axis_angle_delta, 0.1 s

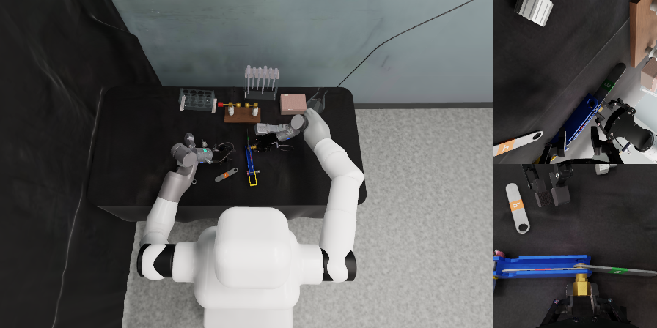R 502 -41 23, -11 70 -70, 99 16 0, 21. L 445 72 65, 30 -64 -71, 71 -35 62, 34. Camera -6 10 1245, 33 -1 -94, 2 -100 1

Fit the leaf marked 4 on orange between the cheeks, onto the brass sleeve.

right position: 0.0 0.0 0.0; rotation: -0.96 -0.28 -0.03 0.1; gripper: 0.0
left position: 0.0 0.3 -0.1; rotation: 0.33 -0.62 -0.71 24.6; gripper: 3.4
